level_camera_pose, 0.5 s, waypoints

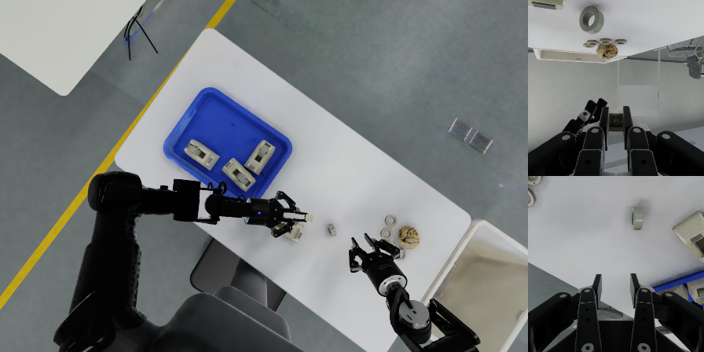R 277 822 -155, -15 87 48, -95 0 -30, 36. L 112 837 -90, 95 29 -13, 14 0 99, 17. Camera 1003, 0 100 3, 100 0 0
R569705211485587548405500470036 L528709228595529487514500599017

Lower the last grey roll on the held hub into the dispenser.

R569705212484586548405500469036 L527711230592540498502501600013
